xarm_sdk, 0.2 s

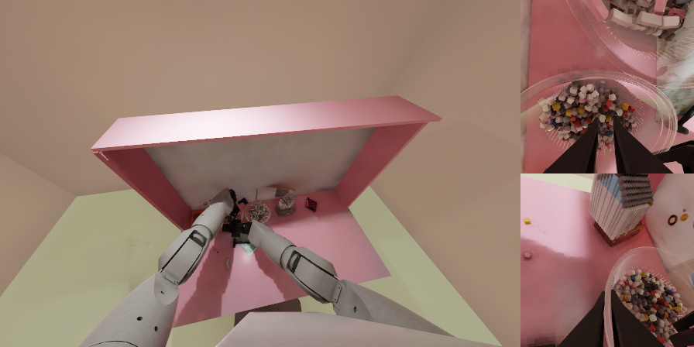R 512 274 64, 22 79 -57, 94 -2 33, 7. L 608 236 62, -9 -5 -99, -86 -49 10, 18. Base. Camera 159 59 1003, 66 0 -75, 0 -100 0
right.set_servo_cartesian([512.0, 273.7, 64.4, 149.9, -48.9, 112.2])
right.set_gripper_position(69)
left.set_servo_cartesian([608.3, 235.8, 62.3, 174.0, 0.0, -60.2])
left.set_gripper_position(165)
base.move(0.0, 0.0, 0.0)

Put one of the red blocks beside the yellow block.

right.set_servo_cartesian([512.2, 271.8, 62.5, 150.6, -48.1, 111.6])
right.set_gripper_position(18)
left.set_servo_cartesian([607.3, 237.5, 55.4, 174.1, 0.2, -60.0])
left.set_gripper_position(169)
